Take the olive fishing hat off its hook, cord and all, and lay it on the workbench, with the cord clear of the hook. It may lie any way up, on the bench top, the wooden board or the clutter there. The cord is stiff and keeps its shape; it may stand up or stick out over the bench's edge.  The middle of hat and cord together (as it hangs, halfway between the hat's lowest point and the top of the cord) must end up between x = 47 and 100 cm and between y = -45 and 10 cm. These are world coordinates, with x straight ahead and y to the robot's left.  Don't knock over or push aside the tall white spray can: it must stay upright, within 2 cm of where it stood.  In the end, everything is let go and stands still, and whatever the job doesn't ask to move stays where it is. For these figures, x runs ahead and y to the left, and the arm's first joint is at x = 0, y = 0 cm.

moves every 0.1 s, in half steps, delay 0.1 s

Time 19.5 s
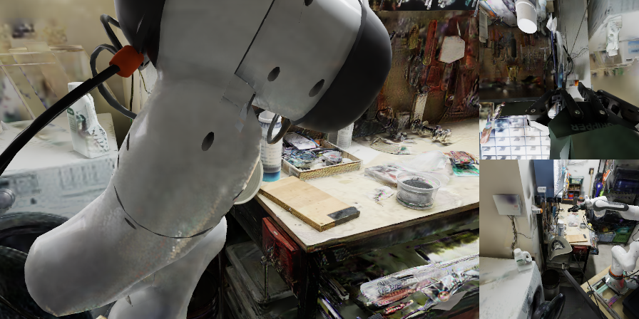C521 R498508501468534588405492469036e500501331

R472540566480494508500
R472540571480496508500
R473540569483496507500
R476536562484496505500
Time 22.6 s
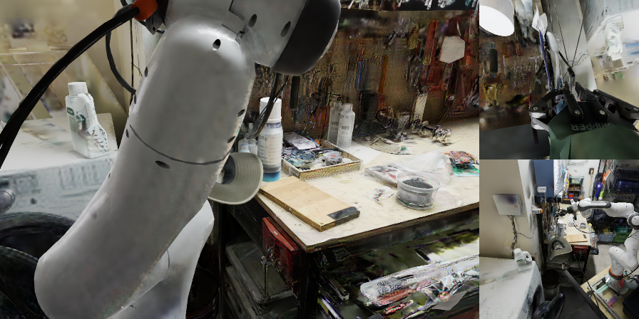C521 R487522525462543582407483466018e497495357

R498500499497500501487
R498502499497500501491
R496502498497500501491
R496502498497500501491
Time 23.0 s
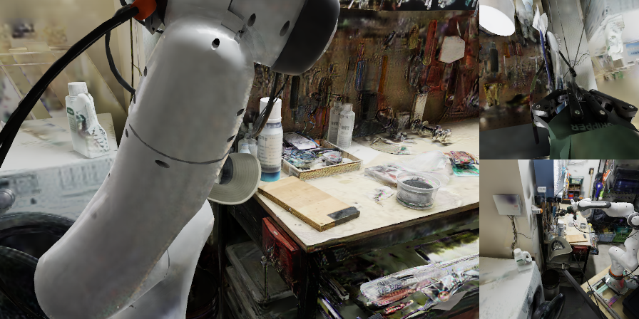C521 R488522525463543582407483467009e496495358

hold
hold
hold
hold
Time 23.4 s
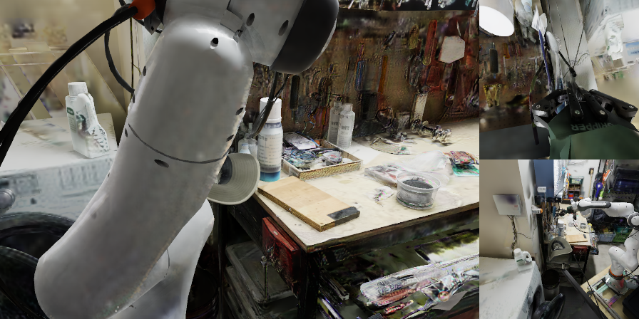C521 R487522525462544582407482467009e496495358

R497492496
R495484496
R488472492
R482462491
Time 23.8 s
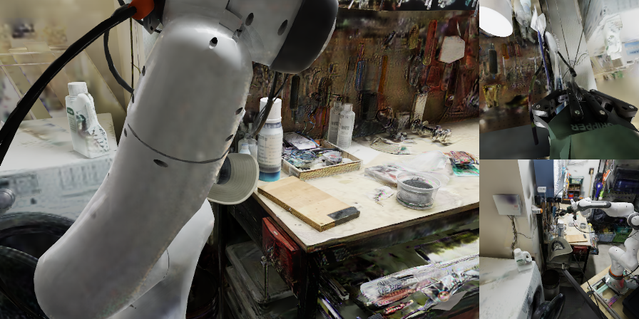C521 R487521525462544581408481467009e496495357

R475456488
R469456482
R469462478
R474470476
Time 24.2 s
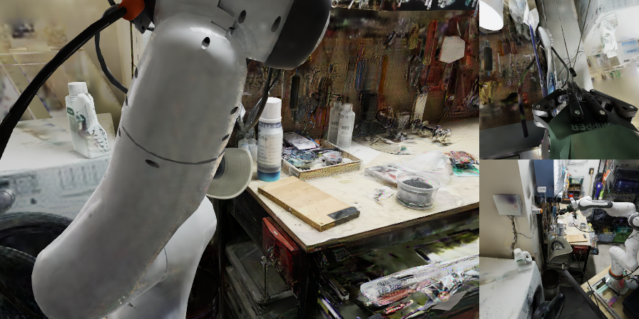C521 R481516523461544581408481466009e494494356

R480480477
R488488479
R493490479
R495490478
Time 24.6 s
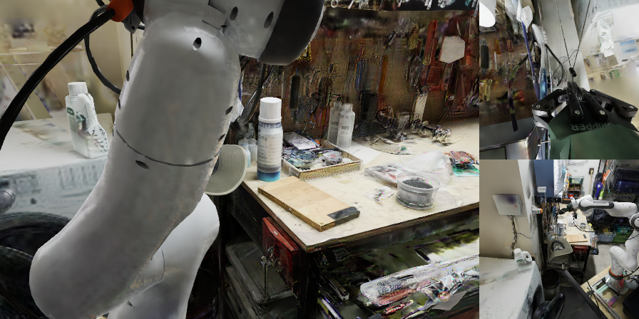C521 R477513521462545581408481467009e491493354

R496486476
R495484473
R494482471
R497484474
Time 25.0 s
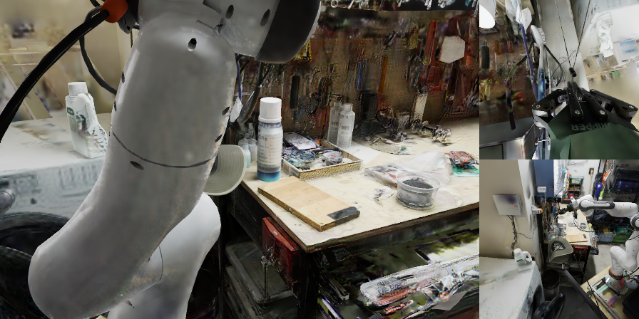C521 R476512520463546581407482467009e490493353

R498486477
R502488479
R503490481
R503488481506498501491
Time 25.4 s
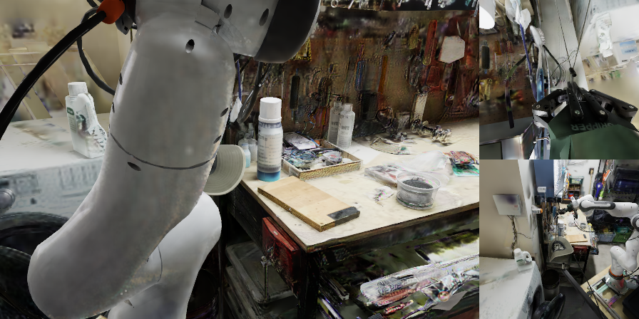C521 R476512520463546581407482468009e490493352

R503488481506498501491
R502488483
R502490487
R501494494
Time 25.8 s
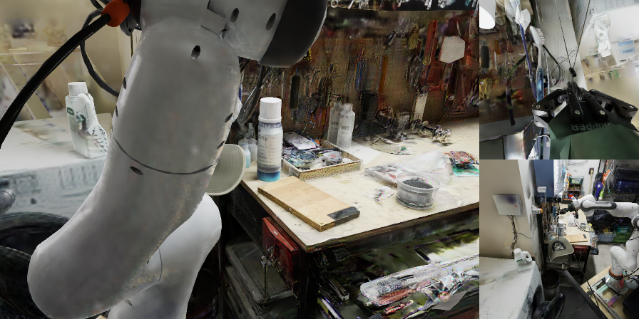C521 R476511518462545581408482466009e492493350

hold
R500502504
R501504507
R501502507
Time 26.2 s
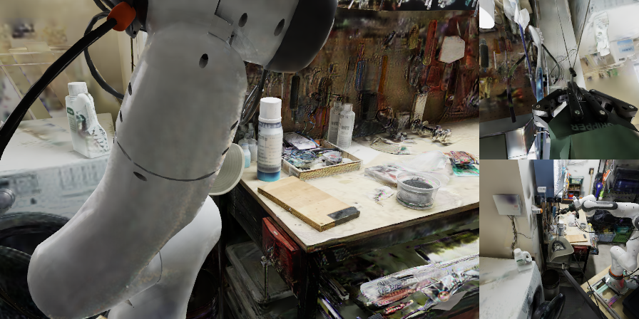C521 R476510516461543582408481466009e493494348

R501502507
R501500507
R501500507
R501500507
R502498505
R503498504
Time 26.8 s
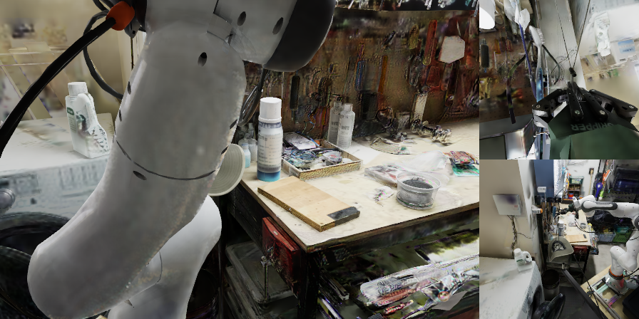C521 R475511517462544582408482467009e493494349

R503496504
R503494504
R503496504
hold
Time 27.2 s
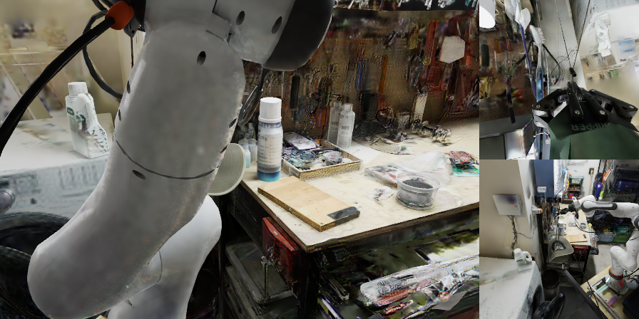C521 R476510517462543582407483467009e493494349

hold
hold
hold
hold
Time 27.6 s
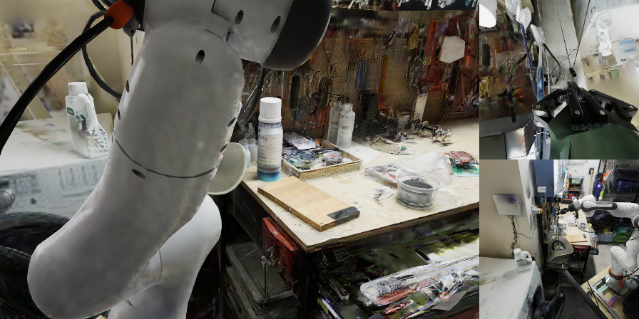C521 R476510517463543582407483467009e492494349

hold
R496498498
R496498498
R502492483500502500491
R508488466501508498491
R517480439504514497491
R524476414504520497491
R524478405504522497491
R527480395504524497491
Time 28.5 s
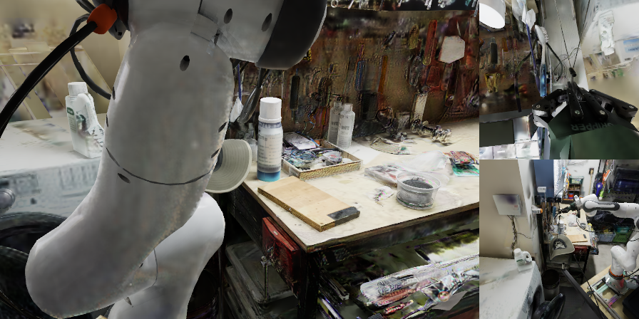C521 R479507513468543584405485471009e490493344

R527480391505526498491
R526484397505526498491
R530486394506528496491
R532488393507528495491
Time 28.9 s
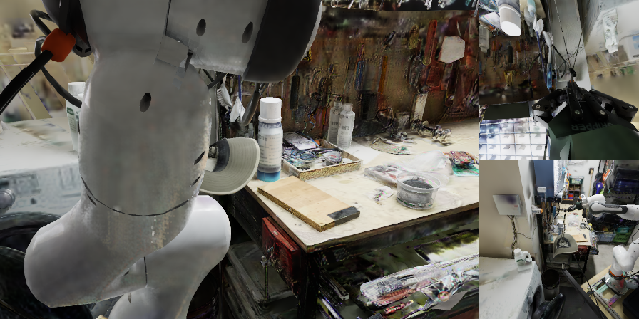C521 R483502501477542588403487481009e485495331

R531492401505528494491
R531492400505528494491
R536494400507530495491
R536496404507530495491
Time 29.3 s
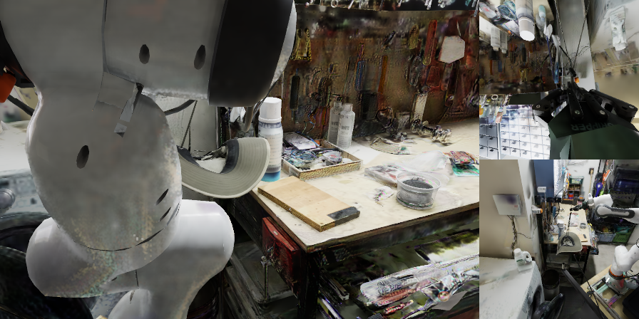C521 R489498489489540591401489492009e478498319

R539498403507532495491
R544500401508534493491
R540502410506532492491
R546504411506534492491
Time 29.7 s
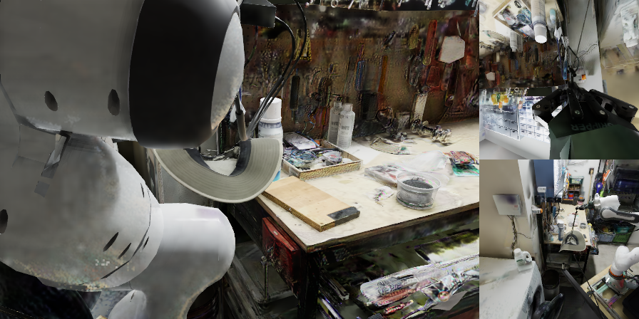C521 R496496477501537593401491505009e469503309

R549504413507536490491
R546506420506534492491
R552506421507536490491
R558508422509540491491
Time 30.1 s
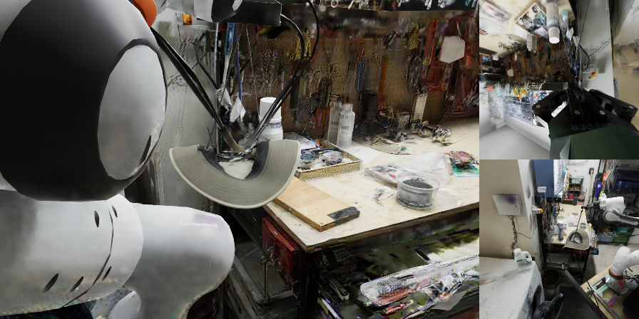C521 R504494466515535593402493518009e458508303

R550510433507536490491
R559512435508540488491
R565512436508542488491
R552512452507536490491
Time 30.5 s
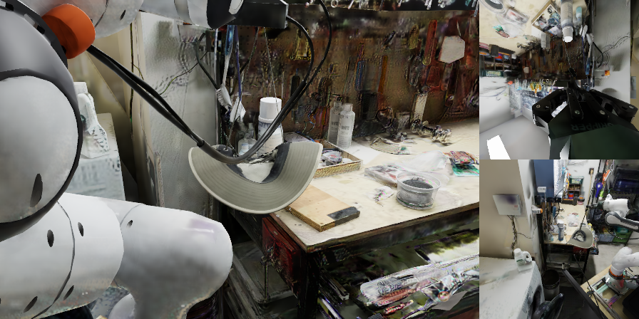C521 R512493458530531590406495533009e447511301

R558516455507538490491
R564516460508542488491
R574520467511548487491
R582524473509552487491
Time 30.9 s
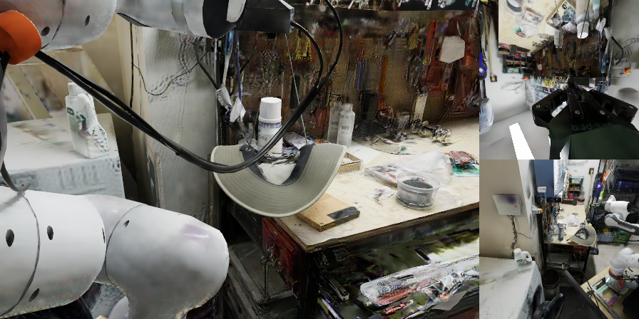C521 R522493452545527585412497548009e437512305

R585528490509552487491
R588530503509552487491
R586532520509552487491
R585536531508552488491
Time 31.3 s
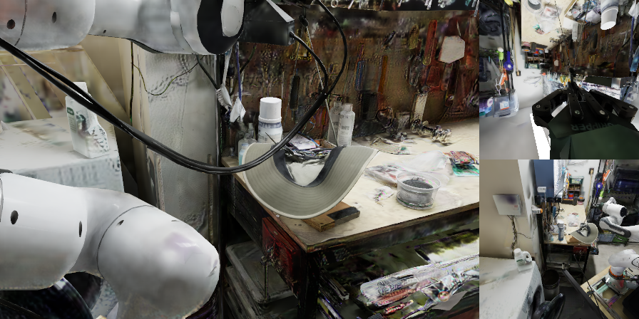C521 R533495450565520573426498567009e423510320

R580542541508548488491
R574542545510546489491
R554530535509532491491
R540530524505524494491
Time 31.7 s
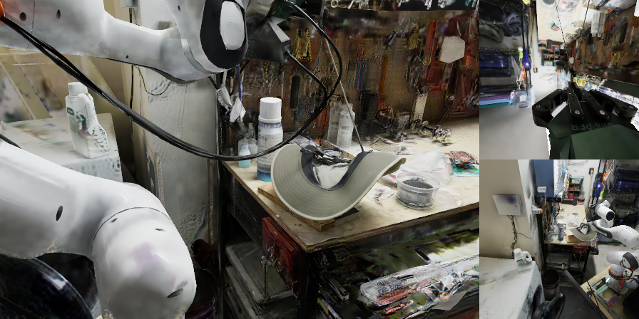C521 R543500456581515557443499582009e412508345

R526532515505516494491
R516538508504510495491
R511542501504508495491
R510538494502506496491
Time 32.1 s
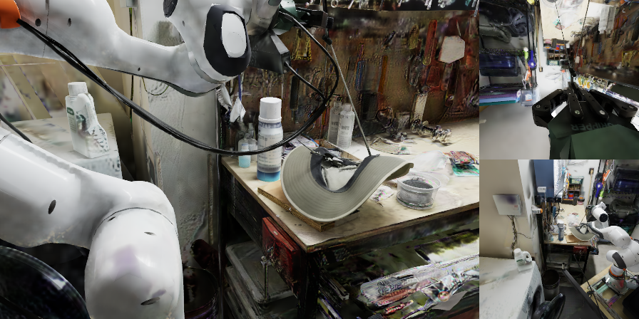C521 R546504459585513552448498585009e409510358

R510538489502506496491
R509536487502506496491
R509536487502506496491
R509538487502506496491
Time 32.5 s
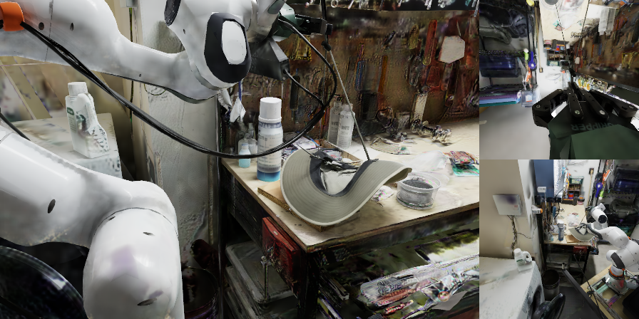C521 R546507460585513551448498586009e408511360

R510532485502504496491
R508530484503504495491
R508532484503504495491
R509530487502506496491
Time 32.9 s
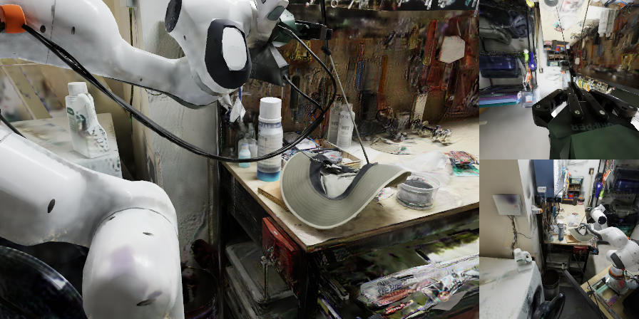C521 R546510460585513551448498586009e408511360

R508526488502506496491
R509520487502506496491
R509516487500506496491
R510514485500506496491
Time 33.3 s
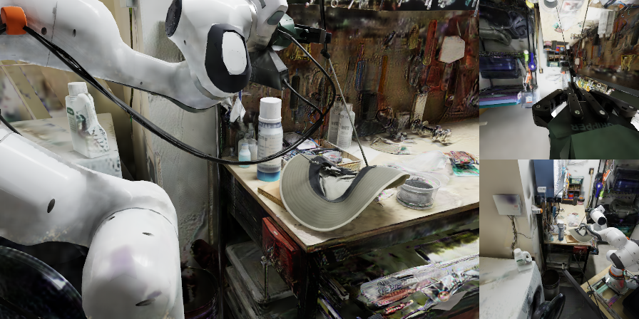C521 R546511460585513551448497586009e408511361

R510514485500506496491
R507514486500504496491
R503510488
R499506493
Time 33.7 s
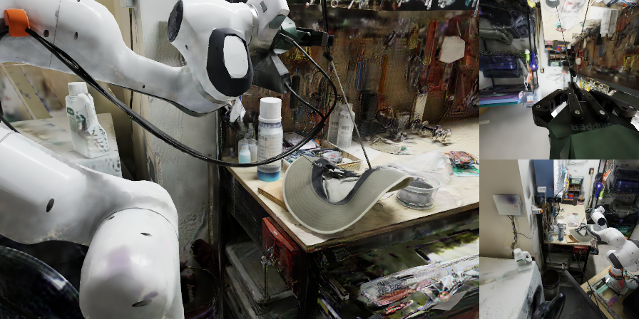C521 R548512459586511550450498586009e408512363

R498506495
R499504497
hold
hold
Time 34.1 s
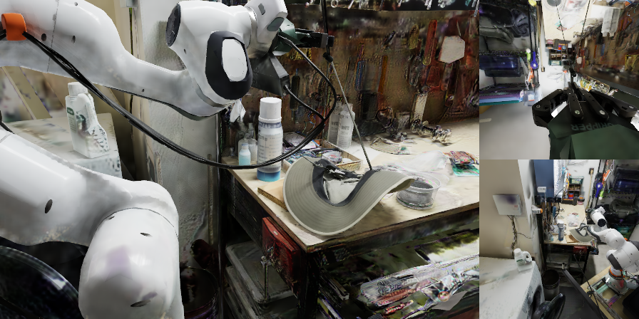C521 R547513458586510550450498587009e407513363

R501502503
R501502503
R501502503
hold
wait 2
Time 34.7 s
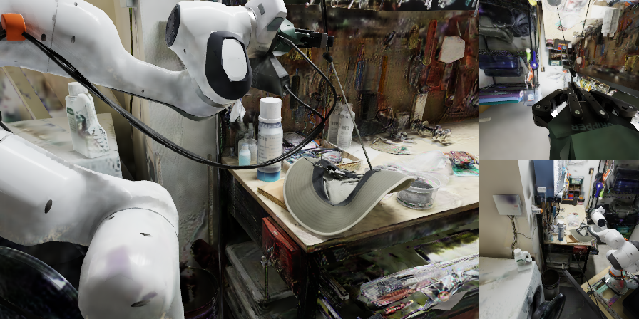C521 R547513458586510550450499587009e407513363

hold
hold
hold
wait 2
R501502503
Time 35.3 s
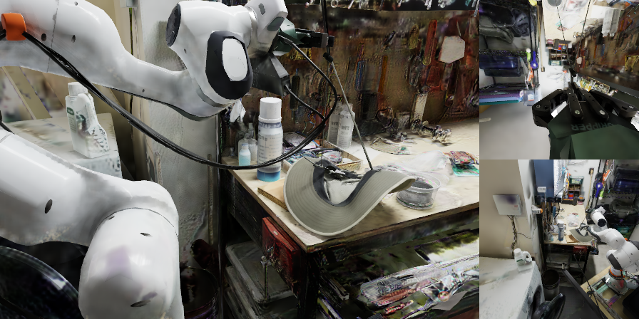C521 R547513458586510550450499587009e407513363

R500502504
R498502504
R498502504500500500540
R498502504500500500540
R496502503500500500540
